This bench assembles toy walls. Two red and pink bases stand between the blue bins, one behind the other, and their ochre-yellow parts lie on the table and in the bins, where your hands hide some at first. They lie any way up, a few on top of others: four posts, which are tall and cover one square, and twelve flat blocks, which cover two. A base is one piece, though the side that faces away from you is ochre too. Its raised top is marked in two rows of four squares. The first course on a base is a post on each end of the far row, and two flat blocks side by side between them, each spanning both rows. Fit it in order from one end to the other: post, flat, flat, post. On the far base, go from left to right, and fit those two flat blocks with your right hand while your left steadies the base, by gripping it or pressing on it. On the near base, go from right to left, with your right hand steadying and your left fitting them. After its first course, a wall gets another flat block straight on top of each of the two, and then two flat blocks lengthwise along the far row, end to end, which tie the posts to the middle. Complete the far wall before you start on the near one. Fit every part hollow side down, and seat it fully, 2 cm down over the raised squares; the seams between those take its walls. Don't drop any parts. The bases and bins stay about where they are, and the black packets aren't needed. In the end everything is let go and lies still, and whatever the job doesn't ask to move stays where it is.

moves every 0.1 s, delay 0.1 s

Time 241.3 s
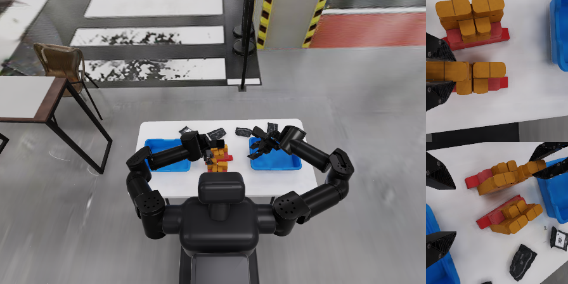C559 R553809415451586515536504593060e626723340 L496819407526596500497501400025e418746357

R508504497500519499500 L498506500
R509504497500519499500 L499503499
R509504497500518499500
R509505498500519499500
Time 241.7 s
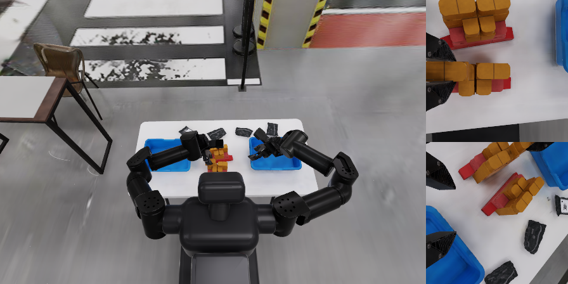C559 R557810415459586530564503577060e628724336 L495821407526597499498500400025e419746357

R510505498500519499500
R510505497500519499500e503509490
R510505497500519499500e503510490
R509505496500519500500
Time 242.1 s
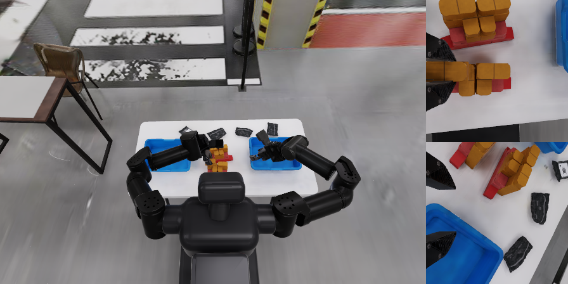C559 R561812414469586540581502558060e630725333 L495821407526597499498500400025e419746357

R510506497500519500500
R510506497500519499500
R511507496500519499500
R511506496500518500500
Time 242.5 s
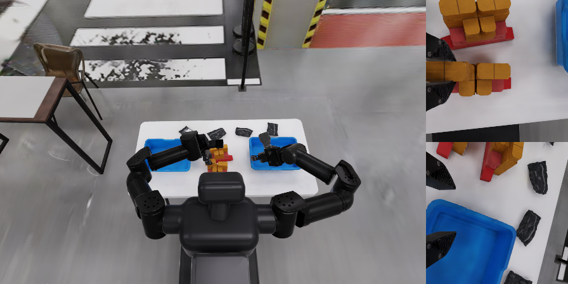C559 R565814414483586547594501533060e630728330 L495821407526597499498500400025e419746357

R507505496499510500500
R505505497499508499500
R507504498500509499500
R504505497500509500500
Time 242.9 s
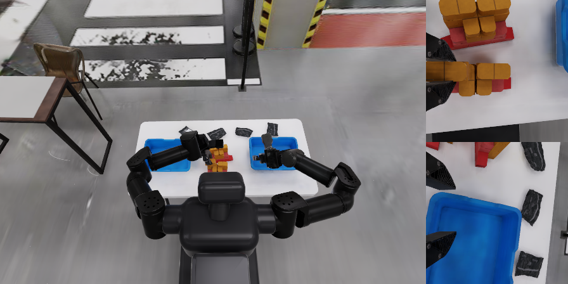C559 R569815413493586550599500514060e631729328 L495821407526597499498500400025e419746357

R505505497500508500500
R505505497499507500500
R505505496499506500500
R504504497500505500500
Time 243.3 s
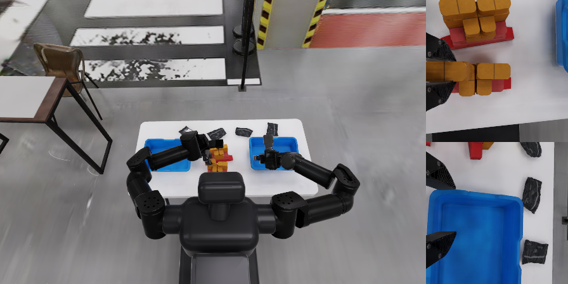C559 R572816413498586550600500503060e631730328 L495821407526597499498500400025e419746357

R501503497
R501502498
hold
hold
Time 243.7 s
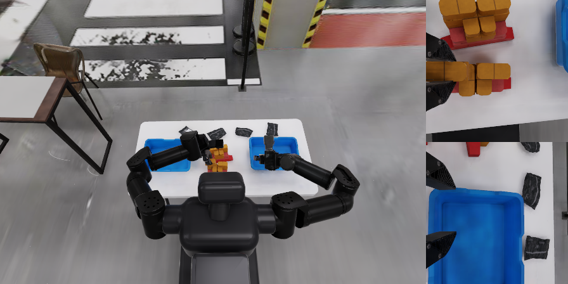C559 R572817412499586550600500501060e631731328 L496821407526597499498500400025e419746357

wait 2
L503502500
L505503500
L504503499
L503504499
L505505499
L504504499
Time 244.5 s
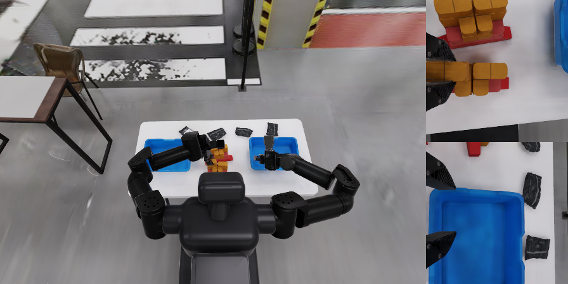C559 R572817412499586550600500501060e631731328 L497822407526596499498500400025e420747357

L501504500
L499506501
L500506500
L500505499
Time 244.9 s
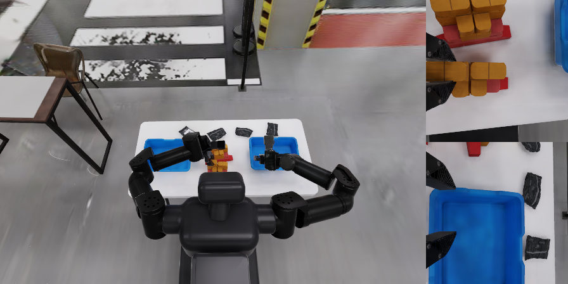C559 R572817412499586550600500501060e631731328 L498824407526596499498500400025e421748357

L500504500
L500505500
L500505501
L501505500
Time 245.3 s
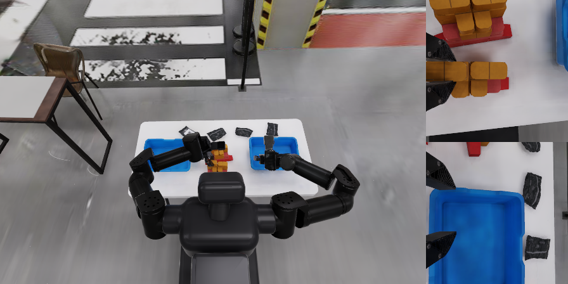C559 R572817412499586550600500501060e631731328 L498826407526596499498500400025e421749357

L501506501
L501508500
L500507500
L499507499
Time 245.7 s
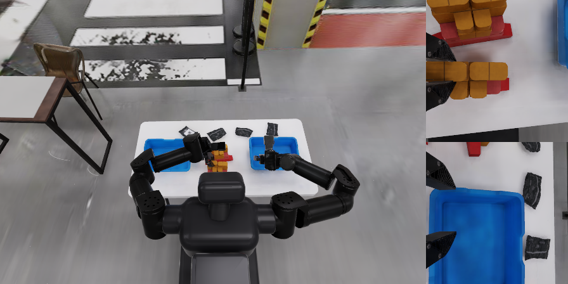C559 R572817412499586550600500501060e631731328 L498828407526596499498500400025e422750356

L499507499
L499508498
L499505499
L499502499
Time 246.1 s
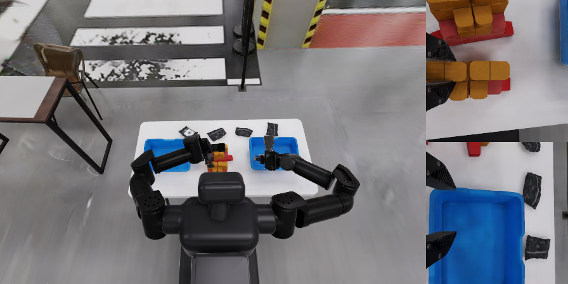C559 R572817412499586550600500501060e631731328 L498830407526596499498500400025e422751356

hold
hold
L500501500500500500514
L500501500500500500514
L500500500500500500512
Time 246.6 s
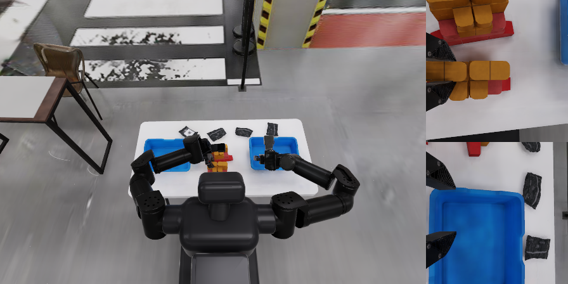C559 R572817412499586550600500501060e631731328 L498830406526596499498500400032e422751356

L500500501500500500506
hold
hold
L500493500
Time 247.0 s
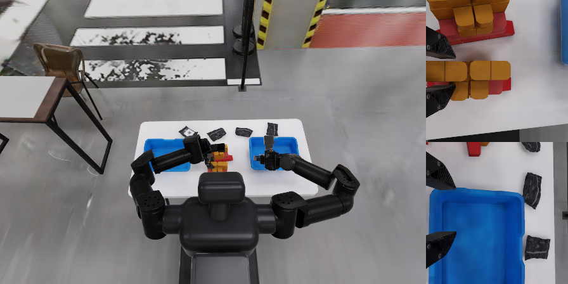C559 R572817412499586550600500501060e631731328 L498831407526596499498500400037e421750356

L500488500
L491480499
L482474498
L474475498
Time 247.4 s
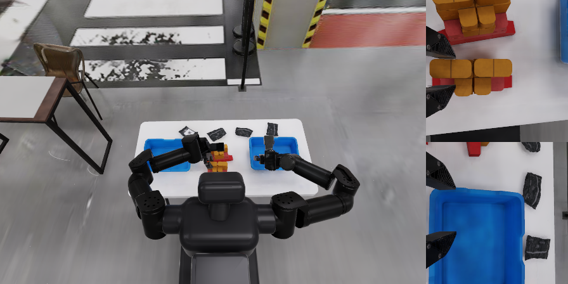C559 R572817412499586550600500501060e631731328 L495826406526597499498499400037e418749355

L471479497
L471483496
L472483497
L471484496
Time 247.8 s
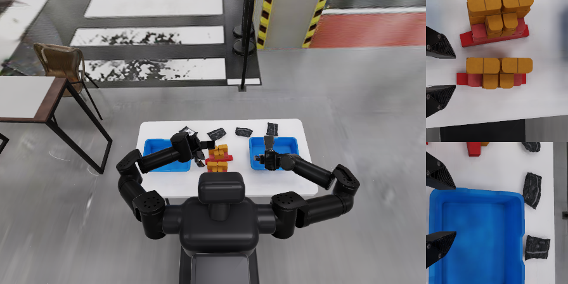C559 R572817412499586550600500501060e631731328 L483819404526597499498499400037e408743351

L470485497
L475487497
L481488497
L484490497
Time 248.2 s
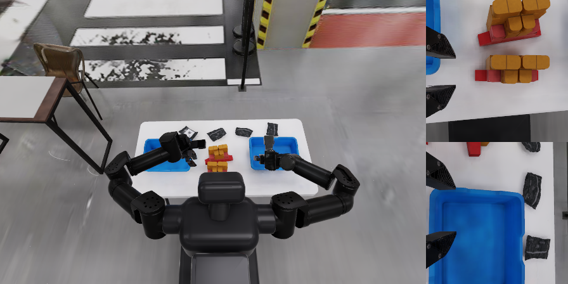C559 R572817412499586550600500501060e631731328 L471814402526597499498499400037e399739346

L487492499
L490493499
L493494499
L494495500
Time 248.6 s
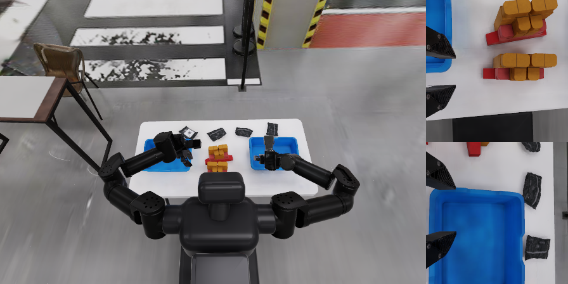C559 R572817412499586550600500501060e631731328 L466812401526597499498499400037e395737342

L495495500500501500500
L494495500
L494495500
L495496499
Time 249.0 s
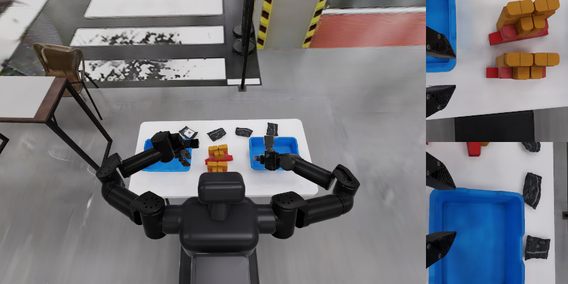C559 R572817412499586550600500501060e631731328 L463811401526597499497499400037e394736341

L498497500
L500497500
L501498500
L501498501
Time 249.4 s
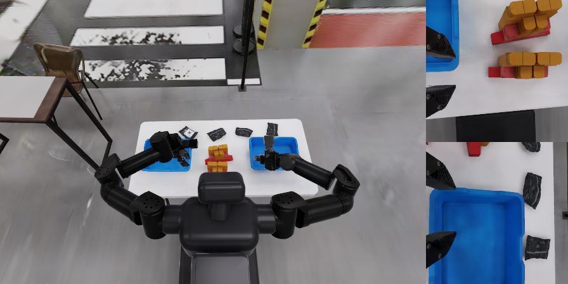C559 R572817412499586550600500501060e631731328 L462810401526597499497499400037e393735341

L501498501
L501498501
L501498500
hold
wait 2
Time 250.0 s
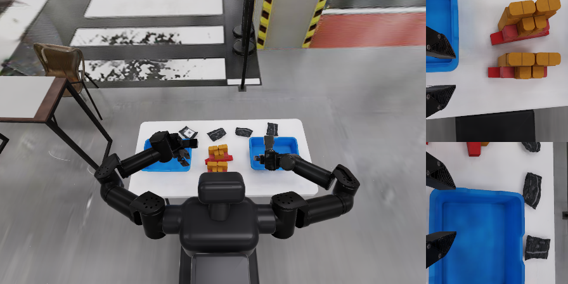C559 R572817412499586550600500501060e631731328 L462810401526597499497499400037e393735341

hold
hold
hold
hold
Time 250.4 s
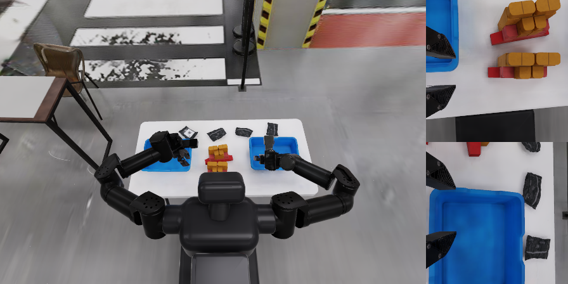C559 R572817412499586550600500501060e631731328 L463810401526597499497499400037e393735341

hold
hold
hold
hold
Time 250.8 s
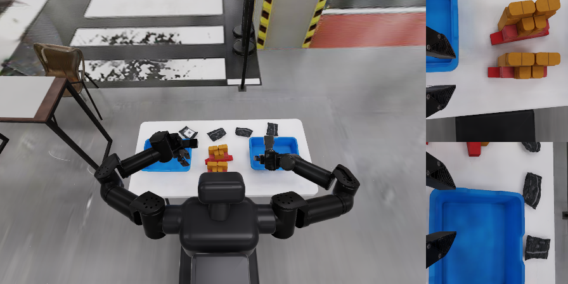C559 R572817412499586550600500501060e631731328 L463810401526597499497499400037e393735341

hold
hold
hold
hold
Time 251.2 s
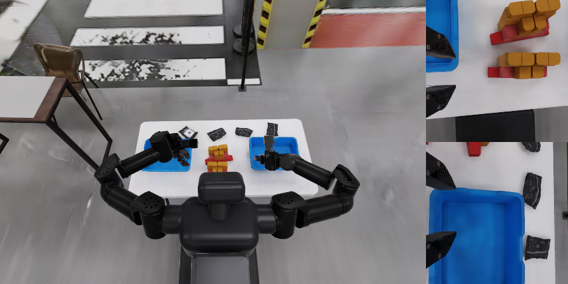C559 R572817412499586550600500501060e631731328 L463810401526597499497499400037e393735341

done
